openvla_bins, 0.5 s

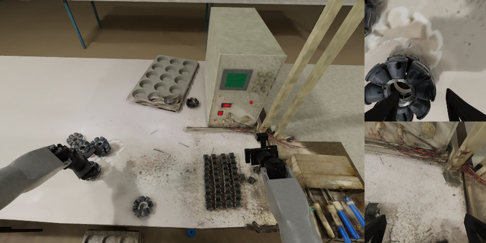R 349 131 844, 9 -21 97, 99 -13 -12, 89. L -429 234 850, 14 51 85, 74 52 -43, 54. Base. Camera 841, 0 -65 -76

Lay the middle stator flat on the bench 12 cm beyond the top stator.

128 128 128 128 128 128 253 128 131 138 129 128 127 155 128 128 128
